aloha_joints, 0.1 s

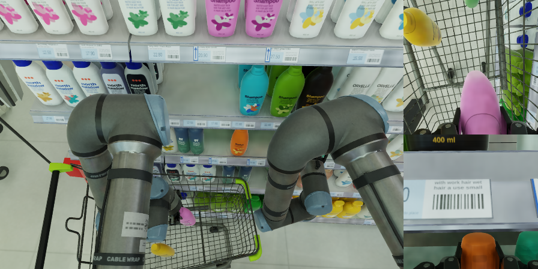R joints -70 -174 -108 97 70 1, 642 -316 -97, 100 -1 -7, -1 -100 0, 37. L joints -89 -171 -120 22 81 -89, 387 135 -402, 3 -16 -99, 100 -1 3, 44. Camera 72 1 749, 52 5 -85, 5 -100 -2
[-1.553, -2.989, -2.090, 0.391, 1.405, -1.550, 0.50, -1.229, -3.037, -1.883, 1.697, 1.222, 0.025, 0.42]

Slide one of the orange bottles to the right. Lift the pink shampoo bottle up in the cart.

[-1.550, -2.924, -2.140, 0.380, 1.404, -1.547, 0.05, -1.234, -3.051, -1.872, 1.707, 1.228, 0.022, 0.60]
